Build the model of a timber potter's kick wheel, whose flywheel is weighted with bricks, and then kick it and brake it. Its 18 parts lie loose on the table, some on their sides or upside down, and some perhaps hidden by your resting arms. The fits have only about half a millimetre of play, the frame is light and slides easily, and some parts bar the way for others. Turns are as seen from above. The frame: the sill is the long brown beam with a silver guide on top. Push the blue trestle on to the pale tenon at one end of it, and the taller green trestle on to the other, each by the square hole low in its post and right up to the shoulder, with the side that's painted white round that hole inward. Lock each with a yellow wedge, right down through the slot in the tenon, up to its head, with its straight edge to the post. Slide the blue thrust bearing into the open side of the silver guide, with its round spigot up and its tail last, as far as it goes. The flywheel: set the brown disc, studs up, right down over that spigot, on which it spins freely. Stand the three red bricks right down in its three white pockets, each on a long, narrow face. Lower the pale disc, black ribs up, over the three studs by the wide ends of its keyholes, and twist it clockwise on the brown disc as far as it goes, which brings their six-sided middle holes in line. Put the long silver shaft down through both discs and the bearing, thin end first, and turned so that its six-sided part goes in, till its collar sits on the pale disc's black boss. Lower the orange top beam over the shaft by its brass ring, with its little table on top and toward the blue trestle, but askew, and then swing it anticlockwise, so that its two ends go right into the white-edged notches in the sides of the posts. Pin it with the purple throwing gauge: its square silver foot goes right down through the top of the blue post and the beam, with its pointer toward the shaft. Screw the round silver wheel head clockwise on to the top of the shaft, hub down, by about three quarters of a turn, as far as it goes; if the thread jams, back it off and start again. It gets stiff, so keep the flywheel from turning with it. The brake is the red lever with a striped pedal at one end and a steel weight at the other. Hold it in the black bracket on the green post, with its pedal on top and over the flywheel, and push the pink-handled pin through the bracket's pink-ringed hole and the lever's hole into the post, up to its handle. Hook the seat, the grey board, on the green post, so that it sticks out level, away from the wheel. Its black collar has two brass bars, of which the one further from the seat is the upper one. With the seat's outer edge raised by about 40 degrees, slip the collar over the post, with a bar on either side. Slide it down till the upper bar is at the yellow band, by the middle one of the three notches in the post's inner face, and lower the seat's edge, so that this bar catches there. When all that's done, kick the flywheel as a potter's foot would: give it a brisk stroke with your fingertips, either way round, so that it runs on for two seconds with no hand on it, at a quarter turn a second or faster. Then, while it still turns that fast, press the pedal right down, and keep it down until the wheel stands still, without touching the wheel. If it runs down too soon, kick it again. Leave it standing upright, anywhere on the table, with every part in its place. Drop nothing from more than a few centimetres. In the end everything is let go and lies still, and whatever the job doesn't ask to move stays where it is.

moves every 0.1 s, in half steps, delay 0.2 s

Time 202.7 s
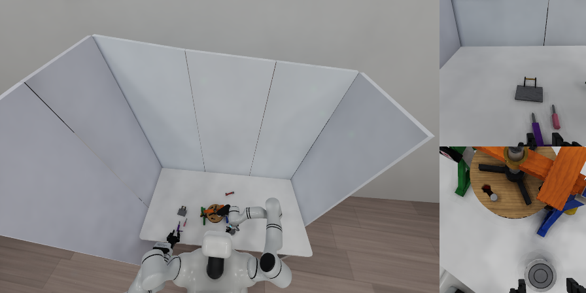C551 R513821322499600500585501553061e562719320 L414828323509551586599501489028e396739227

hold
hold
hold
R499516501 L503508517
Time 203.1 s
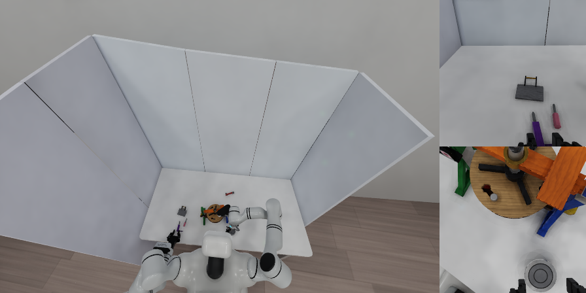C551 R513821321499600500585501553061e562721319 L414828323508550586599501490028e397740228

R500530500 L502516528
R500532497 L504514530
R499526496 L503512523
R499514499 L503508511
R499512499 L501506510
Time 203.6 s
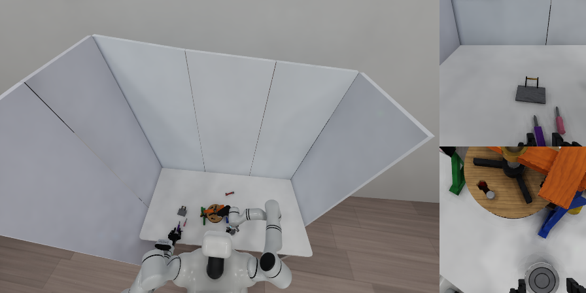C551 R513826322500600500585500553061e562723318 L415831328508550586599501490028e397743230

R499514499e502522490 L500508511
R500516497e503524489 L501508513
R500516497 L501508513
R500514500 L501506513
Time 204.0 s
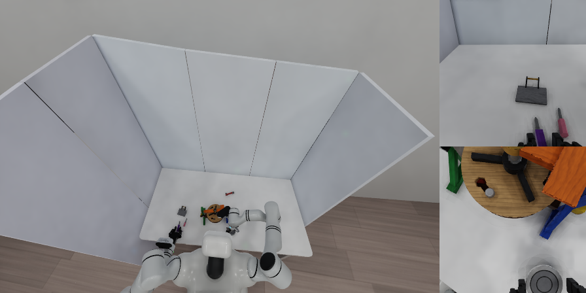C551 R513829321499600500585501553061e561726317 L415832330508550586599501490028e398744233

R499510499 L501504510
R499504499 L501504507500500500488
R499502499 L500504506500500500488
R500502500500500500460 L500502503500500500476
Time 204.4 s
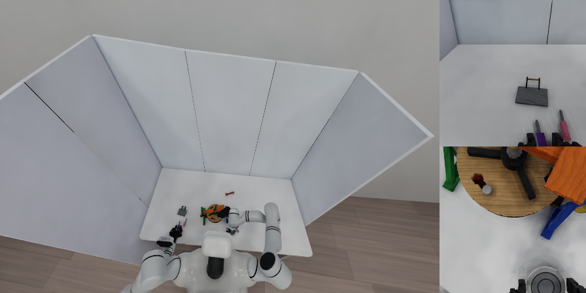C551 R513831322500600500585501553061e561728316 L415833332508550586599501490024e398746234

R500502500500500500460 L500502500500500500482
R501500499500500500460 L500502500500498500490
R501500499500500500460 L499500501500498500490
R500502500500500500460 L500500500500500500490
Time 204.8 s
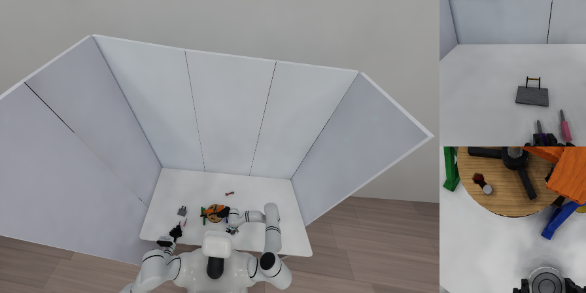C551 R513831322499600500585501553053e561728316 L415834332508550586600501490011e398746234

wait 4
R503470503499496501490 L501464507
R503438506500490503490 L501428513499498499490
R508442520501484504490 L500424525497496497490
R512462527501478507490 L504440530494496494490
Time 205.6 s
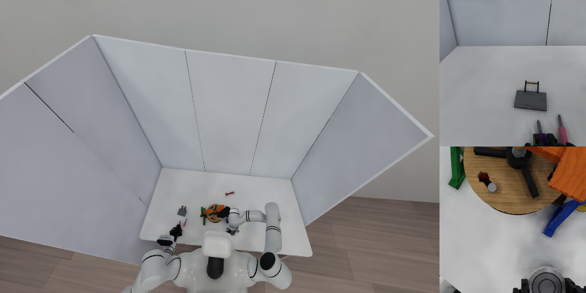C551 R512828321498600499583502555053e563726316 L416829334508550586599501490011e399745232

R512472527501480507490 L509446533494496494490
R511474528501480507490 L514446534493496493490
R515476530500478508490 L516446537492494491490
R517476534500480508490 L518446538493494493490
